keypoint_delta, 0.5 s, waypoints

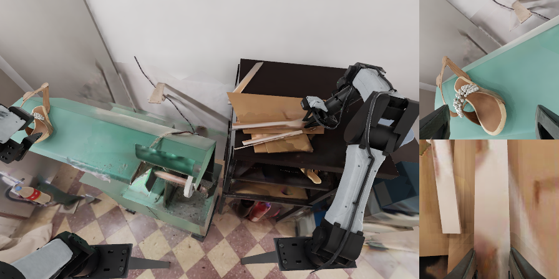R 396 592 476, -50 87 -3, -5 1 100, 26. L -479 408 303, -2 51 86, 72 60 -34, 68. Camera 934, 1 83 55, 100 -2 0

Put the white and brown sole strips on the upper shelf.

R500452465490496533495496482 L500500500503503498497497502
